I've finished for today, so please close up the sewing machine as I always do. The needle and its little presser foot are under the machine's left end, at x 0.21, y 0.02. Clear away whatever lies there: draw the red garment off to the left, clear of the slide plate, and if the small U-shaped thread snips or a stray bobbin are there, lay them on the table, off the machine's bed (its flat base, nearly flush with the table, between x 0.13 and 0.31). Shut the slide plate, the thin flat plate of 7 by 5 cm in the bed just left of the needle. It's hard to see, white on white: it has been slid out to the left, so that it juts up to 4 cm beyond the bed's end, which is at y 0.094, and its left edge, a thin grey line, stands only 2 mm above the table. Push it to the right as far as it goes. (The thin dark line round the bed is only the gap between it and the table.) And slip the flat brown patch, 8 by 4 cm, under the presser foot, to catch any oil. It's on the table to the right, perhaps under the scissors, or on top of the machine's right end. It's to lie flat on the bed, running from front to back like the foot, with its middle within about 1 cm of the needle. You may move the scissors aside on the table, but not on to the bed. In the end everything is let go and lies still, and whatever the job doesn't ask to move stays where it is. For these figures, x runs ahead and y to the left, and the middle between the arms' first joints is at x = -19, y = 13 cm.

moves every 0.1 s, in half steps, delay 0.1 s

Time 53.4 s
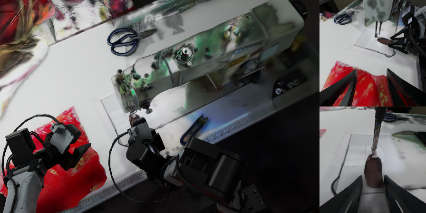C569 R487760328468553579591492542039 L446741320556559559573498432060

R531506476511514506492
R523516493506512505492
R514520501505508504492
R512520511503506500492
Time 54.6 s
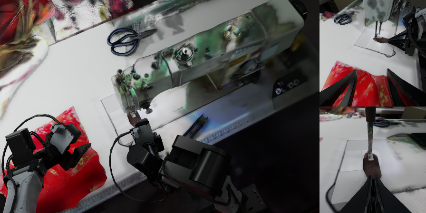C569 R486760334470546584593496535003 L446741320556559559573498432060

R504514508496496492495
R503512512496496492500
R503512512496496492500
R504512505496496492500
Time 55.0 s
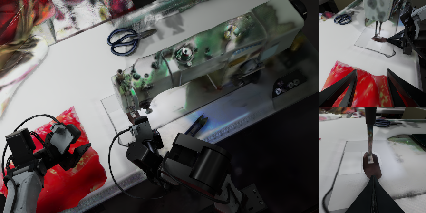C569 R486760336471547583593495535000 L446741320556559559573498432060

R504512501498496493506
R504512498498496493500
R505512496496498495500
R505512496496498495500
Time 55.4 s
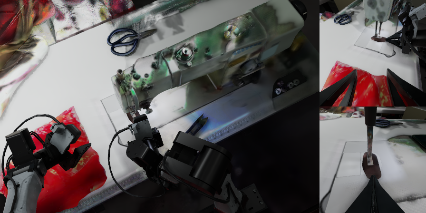C569 R486760337471547583593495536000 L446741320556559559573498432060

R505512496496498495500
R505512496496498495500
R505510496496498495500
R514500478496498495514
R523488463496498495505
R544464443491500496515
R555442434488502499511
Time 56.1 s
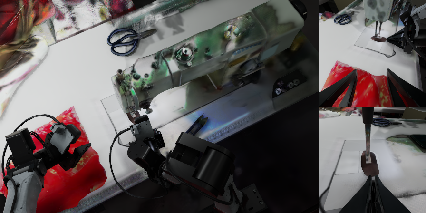C569 R489760333472550582592491537008 L446741320556559559573498432060

R565412434484506505536
R572400439481510508526
R574418443479512504530
R572448444478510496517
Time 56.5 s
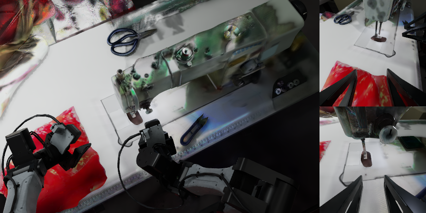C569 R499741323470554578593500536055 L446741320556559559573498432060

R552486461482508491509
R530494477489506494500
R510494490494504501500
R497482498501504508500
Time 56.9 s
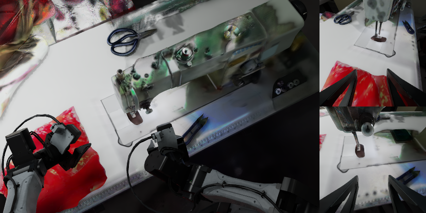C569 R506744319477564573594494535060 L446741320556559559573498432060

R486472502505504514500
R484468505506504515500
R482468507506504515500
R490474507506504512500
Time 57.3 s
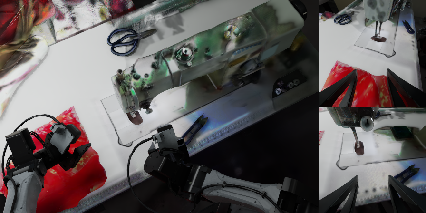C569 R504742319475563574594497534060 L446741320556559559573498432060

R495484506505502506500
R499492504
R499496504
hold
